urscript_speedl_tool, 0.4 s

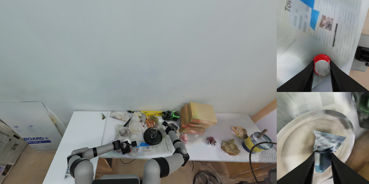R 388 1162 570, 31 89 34, 61 -46 64, 30. L -55 1182 382, 36 93 8, 21 0 -98, 29. Camera 1204, 2 72 69, 100 -3 0

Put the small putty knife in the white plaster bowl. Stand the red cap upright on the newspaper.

speedl(in_tool([-0.001, -0.002, 0.001, 0.00, 0.00, 0.00]), a=5) # right
rq_move(128) # right
speedl(in_tool([0.003, 0.000, 0.000, 0.01, 0.01, 0.01]), a=5) # left
rq_move(107) # left
